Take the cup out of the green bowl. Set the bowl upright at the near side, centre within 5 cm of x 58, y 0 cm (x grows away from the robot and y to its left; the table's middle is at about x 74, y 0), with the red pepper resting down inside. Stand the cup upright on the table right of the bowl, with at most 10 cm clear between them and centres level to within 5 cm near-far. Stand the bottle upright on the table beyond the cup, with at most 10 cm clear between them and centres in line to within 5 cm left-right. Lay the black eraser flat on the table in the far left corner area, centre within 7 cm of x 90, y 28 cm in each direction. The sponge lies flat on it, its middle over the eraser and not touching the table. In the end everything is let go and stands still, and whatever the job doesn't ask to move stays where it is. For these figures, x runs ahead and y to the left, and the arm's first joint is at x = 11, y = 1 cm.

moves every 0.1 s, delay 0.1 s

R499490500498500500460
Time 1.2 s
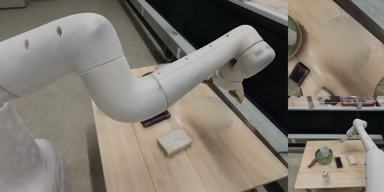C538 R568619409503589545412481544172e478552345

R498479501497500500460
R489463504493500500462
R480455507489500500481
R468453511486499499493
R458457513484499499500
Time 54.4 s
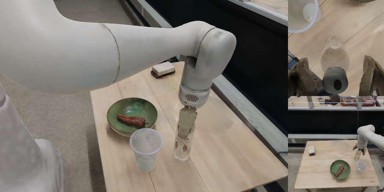C538 R532616362498600502464501407099e455515324

R501444500
R503439501
R502441501
R501455502
R501468502
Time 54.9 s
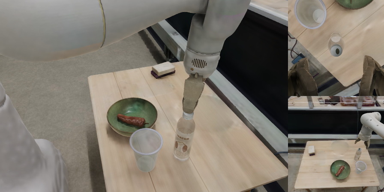C538 R532592362498600502463501407099e450507325

R501484501e496489508
R501494501e498491506
hold
hold
hold
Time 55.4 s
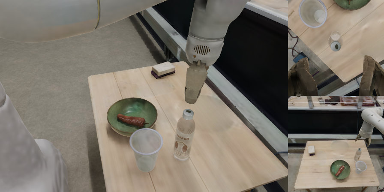C538 R532584362499600502463501407099e448503328

hold
hold
hold
hold
hold
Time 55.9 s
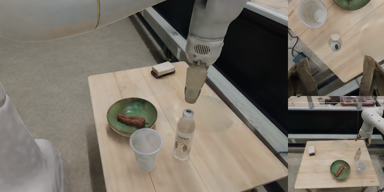C538 R532584362499600502464501407099e448503328

hold
hold
hold
hold
hold
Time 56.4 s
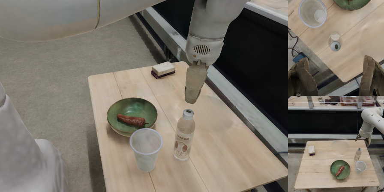C538 R532584362499600502464501407099e448503328

done
